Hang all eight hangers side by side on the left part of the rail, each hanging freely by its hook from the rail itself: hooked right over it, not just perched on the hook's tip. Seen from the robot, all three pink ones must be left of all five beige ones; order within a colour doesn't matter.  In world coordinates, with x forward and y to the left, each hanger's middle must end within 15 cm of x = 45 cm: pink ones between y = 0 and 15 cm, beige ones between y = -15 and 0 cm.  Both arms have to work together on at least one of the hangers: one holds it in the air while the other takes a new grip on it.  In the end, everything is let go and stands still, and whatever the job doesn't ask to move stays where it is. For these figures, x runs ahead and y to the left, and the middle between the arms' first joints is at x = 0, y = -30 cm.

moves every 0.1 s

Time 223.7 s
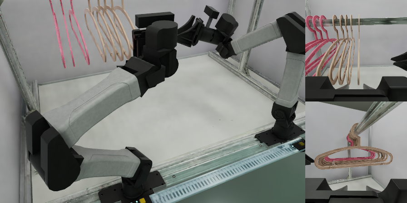C536 R518584475404472492491503600045 L492577420468503595595501532034

L504502507499503500500
L502501509
L502500510500503499500
L503500512500503499500
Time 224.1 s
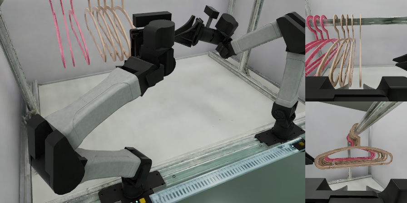C536 R518584475404472492491503600045 L490577421467502594594501533034

L504500513500504499500
L506500515500504499500
L506500515500504498500
L506499514500504498500
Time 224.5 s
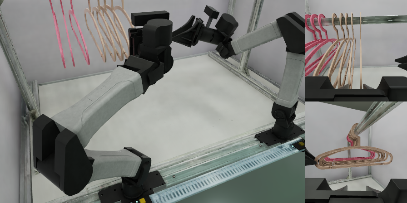C536 R518584475404472492491503600045 L489578424466503594594502534034

L506498512501504498500
L506497510501504498500
L507496508502504497500
L507496506501504498500
